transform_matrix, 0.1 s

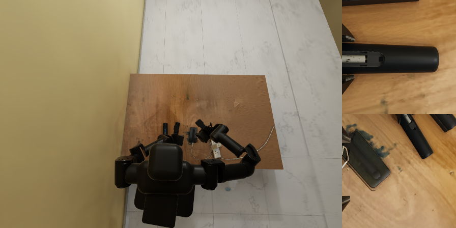R 328 -279 167, 23 24 -94, 71 -70 -1, 71. L 302 -62 16, 33 -6 -94, -17 -99 0, 46. Camera 66 -30 1509, 30 1 -95, 2 -100 -1
right matrix: 0.661 0.714 0.231 0.328 0.671 -0.700 0.243 -0.279 0.335 -0.006 -0.942 0.167; gripper: 0.071
left matrix: 0.927 -0.167 0.335 0.302 -0.155 -0.986 -0.060 -0.062 0.340 0.004 -0.940 0.016; gripper: 0.046

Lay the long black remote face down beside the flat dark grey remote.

right matrix: 0.663 0.713 0.230 0.328 0.670 -0.701 0.244 -0.279 0.335 -0.008 -0.942 0.167; gripper: 0.072
left matrix: 0.927 -0.167 0.335 0.301 -0.156 -0.986 -0.059 -0.063 0.340 0.003 -0.940 0.016; gripper: 0.064
